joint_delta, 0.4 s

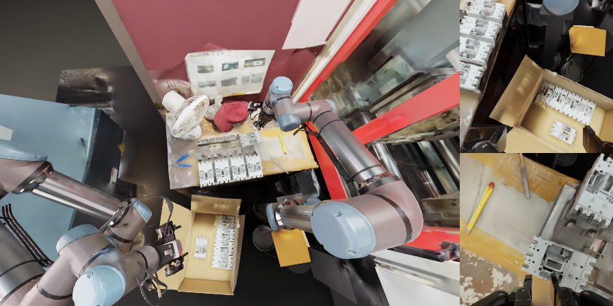R joints 91 -92 109 -107 -90 -23, 456 -308 199, -1 0 -100, -42 91 0, 23. L joints -42 -135 127 -96 -73 130, -8 131 292, 6 -35 -93, -98 -18 0, 88. Camera 76 -3 974, 31 -14 -94, -17 -98 8

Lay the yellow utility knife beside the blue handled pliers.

R377438570491500515499
